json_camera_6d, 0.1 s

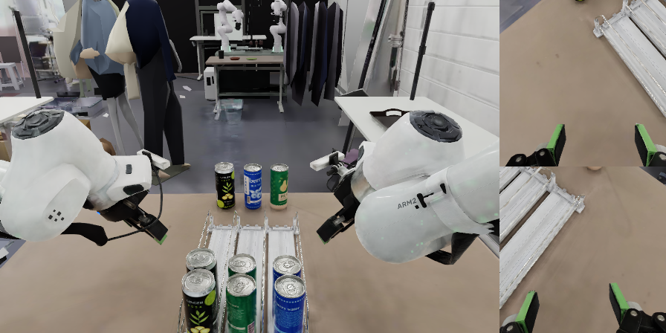R 186 131 734, -18 55 82, 81 -39 44, 79. L -216 137 739, 21 57 79, 83 32 -45, 78. Camera 567, -1 -90 -43
{"right": {"position": [0.186, 0.131, 0.734], "rotation": [-0.562, -0.739, 0.371, 0.807, -0.393, 0.440], "gripper": 0.079}, "left": {"position": [-0.216, 0.137, 0.739], "rotation": [0.514, -0.754, 0.410, 0.832, 0.322, -0.452], "gripper": 0.078}}

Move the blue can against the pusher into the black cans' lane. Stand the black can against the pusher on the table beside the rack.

{"right": {"position": [0.168, 0.125, 0.709], "rotation": [-0.526, -0.739, 0.422, 0.836, -0.359, 0.414], "gripper": 0.063}, "left": {"position": [-0.196, 0.124, 0.715], "rotation": [0.513, -0.732, 0.449, 0.836, 0.305, -0.456], "gripper": 0.067}}
